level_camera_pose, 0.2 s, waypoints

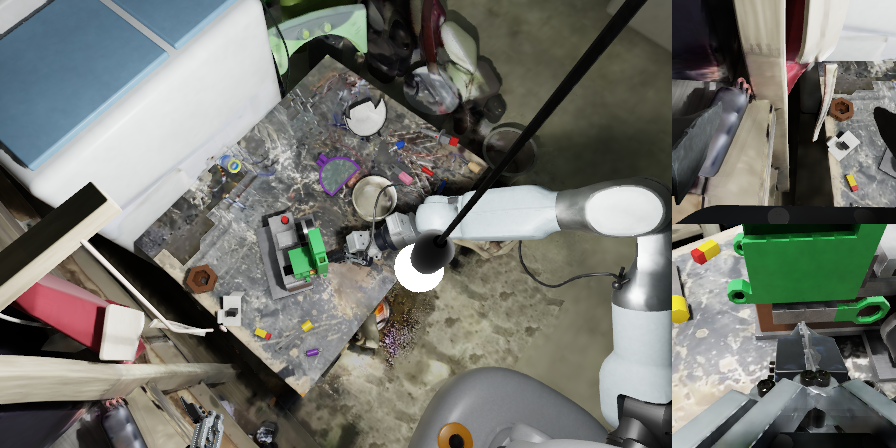R -23 1014 253, -83 51 -20, -23 0 97, 0. L -256 660 -74, -63 56 53, 65 1 76, 92. Camera 1099, 0 94 33, 100 0 0
R494753313417551480477500597000 L436665231437556553565501576092

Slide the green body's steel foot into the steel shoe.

R491753313417552480477500597000
